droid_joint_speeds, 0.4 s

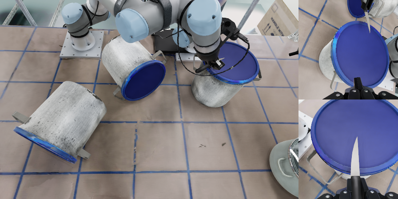R joints 128 -58 59 -92 -59 -86, 422 287 309, -30 44 -85, 83 56 0, 17. L joints -46 -109 -58 -138 81 113, 450 554 401, -31 -51 -80, -83 -26 49, 1. Camera 867 4 795, -49 6 -87, 2 100 6

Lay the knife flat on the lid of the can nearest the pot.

[0.22, 0.20, -0.16, -0.24, 0.04, 0.37, 1.00, 0.00, 0.00, 0.00, 0.00, 0.00, 0.00, 1.00]
